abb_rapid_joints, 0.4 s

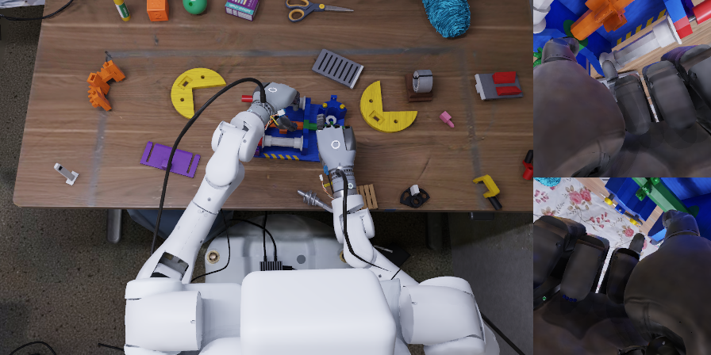R joints -73 -33 -39 -119 -91 -38 1, 478 -105 88, 64 -9 -76, -75 12 -65, 31, tips -58 -148 230, -56 -186 229, -25 -142 130, -7 -150 124, 12 -154 121. L joints 50 15 29 -115 70 12 -47, 510 -30 100, -2 -22 -98, 100 -7 0, 34, tips -55 143 227, -55 187 228, -20 146 129, -1 148 123, 18 153 118. Camera -14 54 1279, 29 -1 -96, -2 -100 0
T_ROB_R: MoveAbsJ [-72.6,-33.3,-39.0,-118.6,-90.9,-37.7,0.7], vmax, fine, tool0;
T_ROB_R: g_MoveTo 30.8;
T_ROB_R: Set_thumb [-57.9,-147.8,229.7];
T_ROB_R: Set_index [-55.6,-186.1,229.4];
T_ROB_R: Set_middle [-25.3,-141.9,130.5];
T_ROB_R: Set_ring [-7.0,-150.5,123.6];
T_ROB_R: Set_little [12.2,-154.5,120.9];
T_ROB_L: MoveAbsJ [49.7,14.7,29.0,-115.2,69.8,11.6,-47.1], vmax, fine, tool0;
T_ROB_L: g_MoveTo 34.5;
T_ROB_L: Set_thumb [-54.6,143.0,227.3];
T_ROB_L: Set_index [-54.9,186.8,227.5];
T_ROB_L: Set_middle [-20.4,145.6,129.1];
T_ROB_L: Set_ring [-1.0,148.5,123.3];
T_ROB_L: Set_little [18.1,153.2,118.4];

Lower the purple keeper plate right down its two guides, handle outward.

T_ROB_R: MoveAbsJ [-72.9,-33.6,-38.8,-119.4,-91.5,-38.1,1.4], vmax, fine, tool0;
T_ROB_R: g_MoveTo 33.6;
T_ROB_R: Set_thumb [-57.8,-148.0,229.7];
T_ROB_R: Set_index [-55.5,-185.8,229.4];
T_ROB_L: MoveAbsJ [49.7,14.6,29.0,-115.1,69.8,11.6,-47.0], vmax, fine, tool0;
T_ROB_L: g_MoveTo 36.9;
T_ROB_L: Set_thumb [-54.5,143.3,227.3];
T_ROB_L: Set_index [-54.8,186.4,227.4];
